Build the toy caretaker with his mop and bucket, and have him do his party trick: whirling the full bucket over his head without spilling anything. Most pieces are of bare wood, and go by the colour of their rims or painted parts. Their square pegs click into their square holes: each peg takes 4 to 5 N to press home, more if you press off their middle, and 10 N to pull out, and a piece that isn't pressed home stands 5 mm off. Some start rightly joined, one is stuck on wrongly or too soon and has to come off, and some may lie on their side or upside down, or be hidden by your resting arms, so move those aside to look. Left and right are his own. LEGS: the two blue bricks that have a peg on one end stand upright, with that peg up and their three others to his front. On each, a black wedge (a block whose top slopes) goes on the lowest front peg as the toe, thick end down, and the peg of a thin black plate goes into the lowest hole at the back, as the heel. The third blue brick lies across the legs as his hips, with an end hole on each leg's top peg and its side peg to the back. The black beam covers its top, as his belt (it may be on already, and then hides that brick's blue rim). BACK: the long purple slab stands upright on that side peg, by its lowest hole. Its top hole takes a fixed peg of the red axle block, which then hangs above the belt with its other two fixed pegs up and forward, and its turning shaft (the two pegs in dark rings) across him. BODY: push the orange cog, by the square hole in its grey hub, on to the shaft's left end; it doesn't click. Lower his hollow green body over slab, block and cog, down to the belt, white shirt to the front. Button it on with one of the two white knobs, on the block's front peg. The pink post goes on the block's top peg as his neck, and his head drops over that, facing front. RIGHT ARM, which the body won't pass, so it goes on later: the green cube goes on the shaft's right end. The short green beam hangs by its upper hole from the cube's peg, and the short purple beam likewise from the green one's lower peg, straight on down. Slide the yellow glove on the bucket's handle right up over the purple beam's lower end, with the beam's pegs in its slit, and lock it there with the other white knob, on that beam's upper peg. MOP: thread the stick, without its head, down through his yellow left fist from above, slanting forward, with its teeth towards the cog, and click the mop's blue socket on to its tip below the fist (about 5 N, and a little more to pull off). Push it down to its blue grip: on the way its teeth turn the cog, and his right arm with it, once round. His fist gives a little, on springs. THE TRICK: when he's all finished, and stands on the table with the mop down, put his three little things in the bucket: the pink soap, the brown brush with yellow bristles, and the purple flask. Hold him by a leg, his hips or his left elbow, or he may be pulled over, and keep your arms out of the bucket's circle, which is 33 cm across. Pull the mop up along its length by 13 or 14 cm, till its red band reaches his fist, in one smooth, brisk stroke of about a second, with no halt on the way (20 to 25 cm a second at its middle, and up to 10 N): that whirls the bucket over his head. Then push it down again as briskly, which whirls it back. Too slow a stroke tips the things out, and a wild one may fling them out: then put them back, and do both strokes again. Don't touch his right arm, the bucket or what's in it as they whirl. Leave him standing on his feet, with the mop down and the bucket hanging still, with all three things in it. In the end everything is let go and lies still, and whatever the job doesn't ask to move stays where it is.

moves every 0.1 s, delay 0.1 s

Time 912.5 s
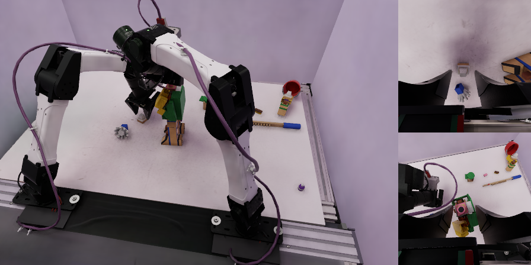C546 R479617424533554577593498462060 L443679450513596523585502447061

R485481470500492502500 L497512495
R492493474499485498500 L497512495
R501502480499479496500 L497511495
R501495484501474500500 L497511495
R496487488502471505500 L497511495
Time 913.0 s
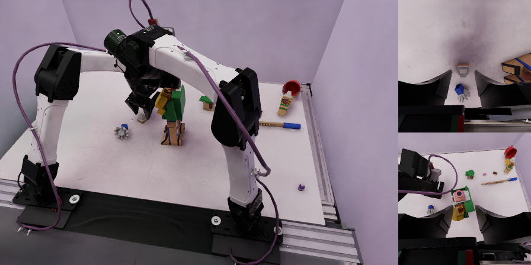C546 R479615414526553581596492475060 L443679450513596523585502447061

R491487491502468507500 L497511495
R490490494502467506464 L497511495
R490495495501466505464 L497511495
R489495497501465505474 L497510496
R489493498501464506500 L498507498
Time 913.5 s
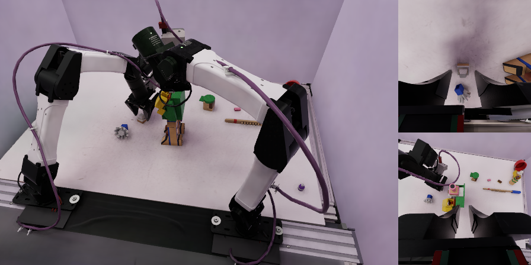C546 R485613409500552585600494503024 L442681449512597522585502447061

R489495500502462506500 L500503499
R489498500502461506500
R487500500503460506500
R485500500503459506500
R484499501504458506500
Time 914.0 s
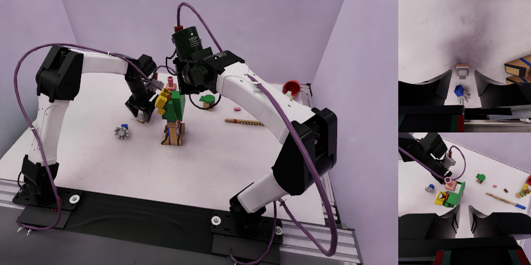C546 R492616410475554580595496532024 L442682449512597521584502447061

R485497501505458507500
R485496501505457508500
R485495501506457508500
R484496502507456509500
R484501503507456509500
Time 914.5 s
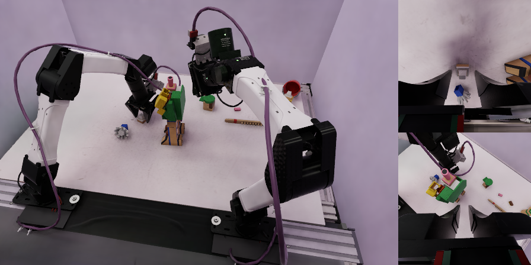C546 R498619413450553568580499560024 L442682449512597521584502446061

R482506506508456511500
R481506507509456514500
R479504508511456516500
R478502507511457518500
R478493502511465516500
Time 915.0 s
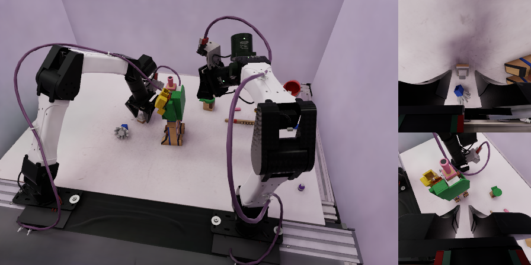C546 R499629418425548546554505584024 L442682449512597521584502446061

R479485502512468517500
R481478502513470517500
R483478504511472518500
R486483500507477515500
R486485496505479515500
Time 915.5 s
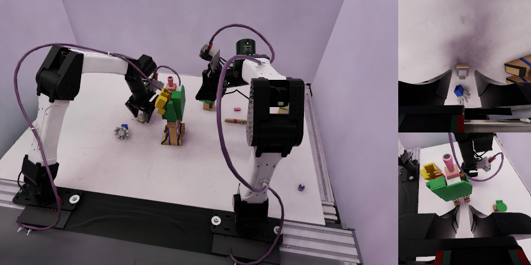C546 R497633423412539528532503595024 L442682449512597521584502446061

R486483494505481515500
R487482497505481516500
R488485498503481516500
R489486498502482517500
R489483496502485516500
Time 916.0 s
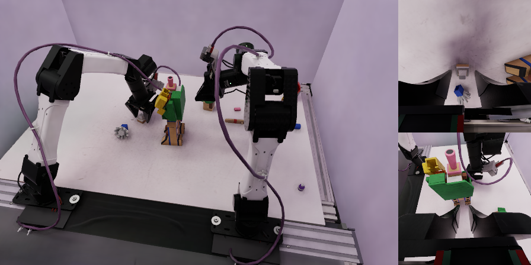C546 R496635424408536515517502599024 L442682449512597521584502446061

R489481492501489516500
R489477492501493515500
R490474495502495515500
R490475498502496515500
R490475498502496515500
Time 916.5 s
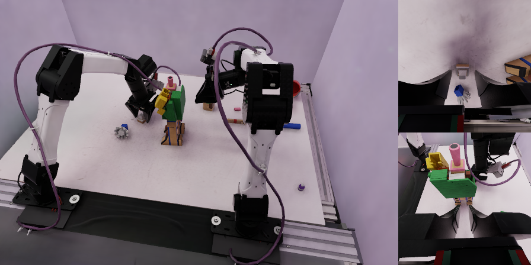C546 R495636423406534509510503599024 L442682449512597521584502446061

R490475498501496514500
R491476498501496514500
R491476499501497514500
R491476500501497514500
R491477500501497514500
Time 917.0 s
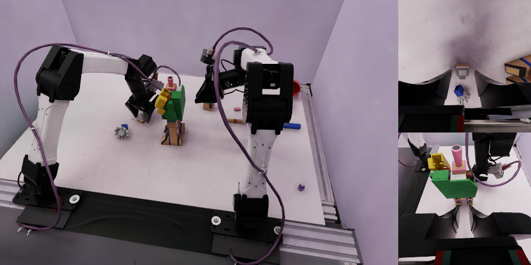C546 R495635422406534508510502600024 L442682449512597521584502446061

R491477500501497514500
R491477500501497514500
R491477500501497514500
R491477500501497514500
R491477500501497514500
R491477500501497514500
R491478500501497514500
R492482499500498512500
R493486498499498510500
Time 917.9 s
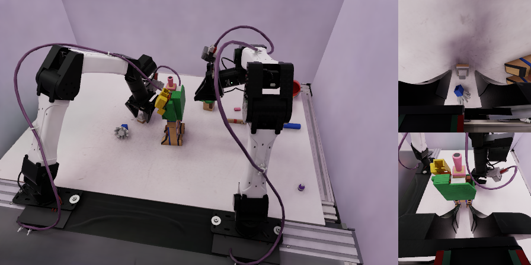C546 R495633423405530508509501600024 L442682449512597521584502446061

R494488498499498509500
R494488498499498508500
R494489498499498508500
R494489498500498508500
R494489498500498508500
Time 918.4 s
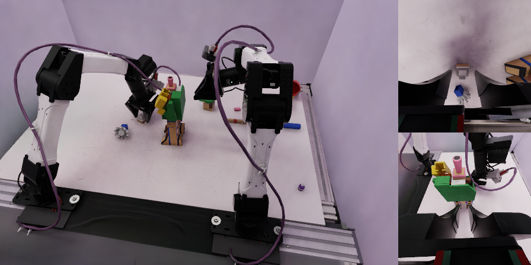C546 R494632423405529508509502600024 L442682449512597521584502446061

R494489498500498508500
R494489498500499508500 L500500500500500500460
R495489498500499508500 L500499500500500500460
R494489498500499508500 L500500501500500500468
R494490497499498508500 L500500500500500500490
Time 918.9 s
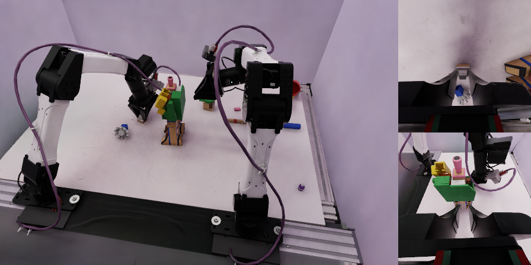C546 R494632423404529508508501600024 L442682449512597521584502446030

R495490497499498508500 L500500500500500500490
R494490496499498508500 L500500500500500500490
R495490497499499508500 L500488501
R495489497500499508500 L500477501
R494489498500499508500 L502464502501497496490
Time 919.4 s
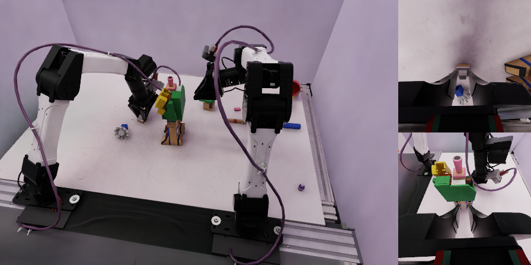C546 R494632423404528507508502600024 L442682448511597521584502446030

R494489497500499508500 L504453505502494491490
R494489497499499507500 L506452508503490485490
R494490496499499507500 L508452509503487480490
R494490495498499507500 L509455512503484477490
R494490495499498508500 L508460513502483476490
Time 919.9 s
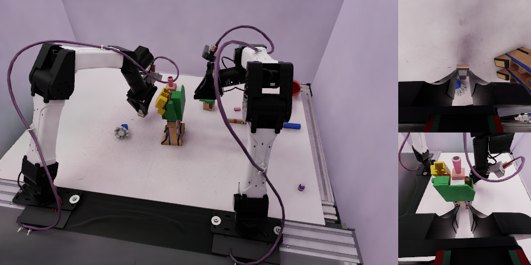C546 R494632424404528508508501600024 L444670449521595524588493453031

R494490495499498507500 L509464512501483475490
R494490495499498507500 L511465511501484474490
R494490495499499507500 L513463512501485472490
R494489496499499507500 L514459513502485471490
R494489496499499507500 L515456514502486470490
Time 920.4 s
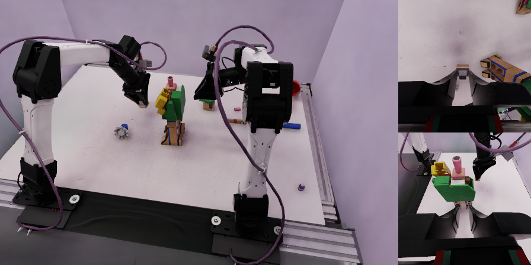C546 R494632424404528508508501600024 L446662452539588529591470470031

R494490496499498507500 L516454514502487470490
R494490496499498507500 L516452514502488469490
R494490496499498507500 L516451513501489468490
R494489496499499507500 L516449511500490468490
R494489497500499507500 L515446510500491467490
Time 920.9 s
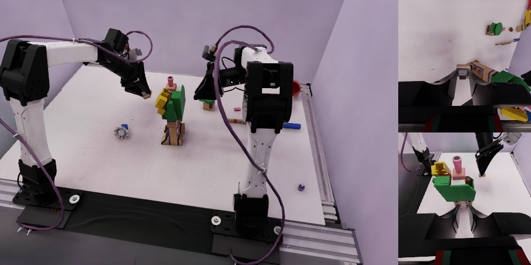C546 R494632423404528508508502600024 L450651454557574536581444484031

R494489497500499507500 L515444508500493467490
R494490497500498507500 L513442506500495467490
R494490496499498507500 L511440504500496467490
R494490495499498507500 L510438502499498467490
R490489495499498507500 L507436497499500467490
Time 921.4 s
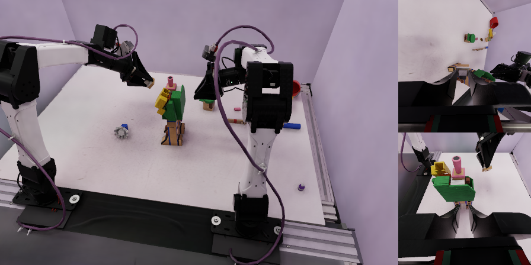C546 R494632423404528508508502600024 L454639455575554539561421493031

R485489495500499507500 L505434493498502468490
R482489494500499507500 L501433487498505468490
R480489492500499507500 L498432483498507469490
R478486491500497507500 L495437476497510469490
R480485491501497506500 L493443471496512471490
